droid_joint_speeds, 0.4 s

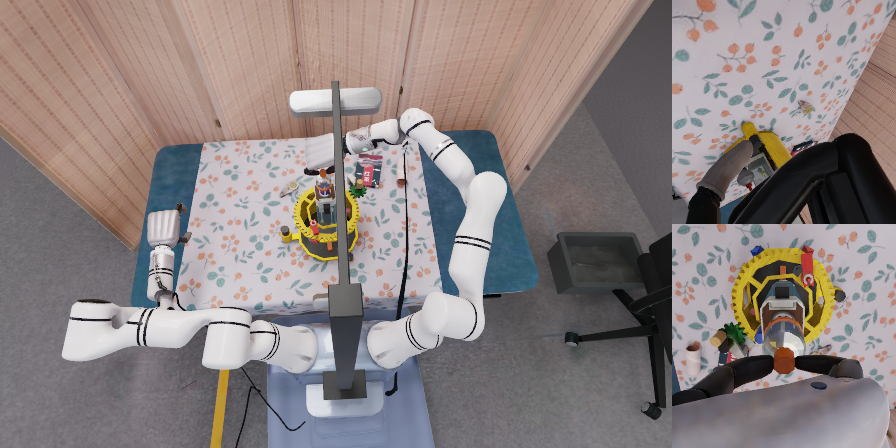R joints 84 -61 53 -51 -25 -60 -83, 444 24 386, 1 0 -100, -5 100 0, 17, tips -7 99 116, -21 114 146, -26 82 95, -39 82 75, -57 86 66. L joints -9 -49 -14 -108 74 76 15, 381 438 260, 50 -44 -75, 85 10 51, 54, tips 19 87 124, 37 138 142, 39 81 90, 54 82 79, 65 87 60. Camera -183 14 1245, 48 -2 -88, -6 -100 -2

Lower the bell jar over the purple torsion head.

[0.00, -0.01, 0.00, 0.00, 0.00, 0.01, -0.01, 0.92, 0.000, 0.000, 0.000, 0.000, 0.000, 0.000, 0.000, 0.000, 0.000, 0.000, 0.000, 0.000, 0.000, 0.000, 0.000, 0.00, 0.00, 0.00, 0.00, 0.00, 0.00, 0.00, 0.42, 0.000, 0.000, 0.000, 0.000, 0.000, 0.000, 0.000, 0.000, 0.000, 0.000, 0.000, 0.000, 0.000, 0.000, 0.000]
